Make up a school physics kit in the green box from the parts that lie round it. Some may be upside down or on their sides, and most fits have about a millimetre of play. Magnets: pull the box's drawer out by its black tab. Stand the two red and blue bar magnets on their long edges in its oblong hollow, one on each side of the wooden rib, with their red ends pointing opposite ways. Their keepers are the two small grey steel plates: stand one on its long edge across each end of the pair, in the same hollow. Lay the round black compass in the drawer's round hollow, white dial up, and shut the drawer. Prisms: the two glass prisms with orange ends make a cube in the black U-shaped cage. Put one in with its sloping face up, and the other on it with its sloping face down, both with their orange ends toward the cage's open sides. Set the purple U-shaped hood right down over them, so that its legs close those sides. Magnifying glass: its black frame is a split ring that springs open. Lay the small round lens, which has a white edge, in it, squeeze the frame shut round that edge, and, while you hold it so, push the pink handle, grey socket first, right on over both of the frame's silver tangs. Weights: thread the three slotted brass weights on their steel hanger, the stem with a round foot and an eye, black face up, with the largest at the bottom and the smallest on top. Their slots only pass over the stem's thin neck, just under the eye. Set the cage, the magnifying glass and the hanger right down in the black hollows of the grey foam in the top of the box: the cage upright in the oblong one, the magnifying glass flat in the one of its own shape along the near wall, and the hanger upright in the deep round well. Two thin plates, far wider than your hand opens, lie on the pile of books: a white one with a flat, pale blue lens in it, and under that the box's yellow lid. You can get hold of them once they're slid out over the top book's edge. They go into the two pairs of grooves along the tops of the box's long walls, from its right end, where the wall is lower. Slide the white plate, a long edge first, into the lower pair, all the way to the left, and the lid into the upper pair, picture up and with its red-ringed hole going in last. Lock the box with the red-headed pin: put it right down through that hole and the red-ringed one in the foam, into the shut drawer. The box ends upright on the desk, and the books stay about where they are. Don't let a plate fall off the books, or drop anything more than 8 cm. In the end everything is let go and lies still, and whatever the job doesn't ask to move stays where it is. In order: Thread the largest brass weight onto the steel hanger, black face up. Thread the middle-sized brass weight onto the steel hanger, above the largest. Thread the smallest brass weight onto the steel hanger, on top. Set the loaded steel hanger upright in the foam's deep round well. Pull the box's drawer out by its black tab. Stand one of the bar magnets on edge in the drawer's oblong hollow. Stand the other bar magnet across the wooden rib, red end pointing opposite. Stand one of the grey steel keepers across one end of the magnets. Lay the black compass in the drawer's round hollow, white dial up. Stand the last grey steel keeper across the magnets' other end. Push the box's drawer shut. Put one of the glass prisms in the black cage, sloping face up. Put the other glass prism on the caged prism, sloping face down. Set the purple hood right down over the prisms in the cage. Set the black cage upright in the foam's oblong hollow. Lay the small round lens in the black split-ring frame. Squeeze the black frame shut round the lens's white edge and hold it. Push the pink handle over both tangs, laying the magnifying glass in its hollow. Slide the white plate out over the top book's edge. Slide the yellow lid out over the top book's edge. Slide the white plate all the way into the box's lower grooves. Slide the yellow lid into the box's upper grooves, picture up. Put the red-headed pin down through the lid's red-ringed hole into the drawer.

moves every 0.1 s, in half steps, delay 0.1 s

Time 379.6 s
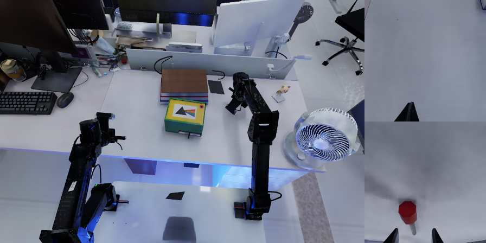C558 R596721421535589531434500575028 L432691356504571570600500494000

R510500495
R504500498
hold
hold
R504510502500498500500
R506518504
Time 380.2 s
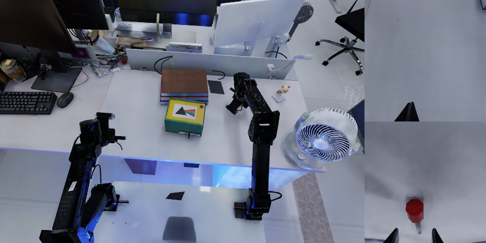C558 R597721420536588530435501576028 L432691356504571570600500494000

R506520504
R504516504502496500500
R502514506
R502512508
R503512510
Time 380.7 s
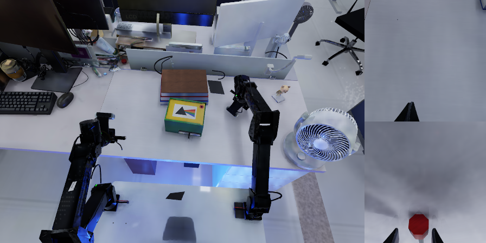C558 R599725421536588530434501575028 L432691356504571570600500494000

R500516508
R500512504
R498506502
R498502502
R496502502
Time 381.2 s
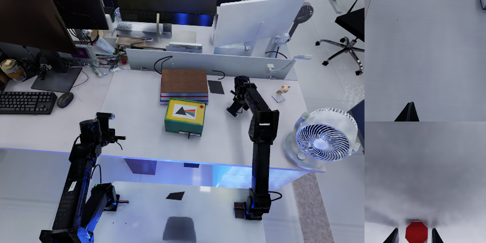C558 R599727421537588530434501575028 L432691356504571570600500494000

R496500504500498502480
R498500504500498502480
R498500502500498502489
R498500500500498500493
R498502500500498502493
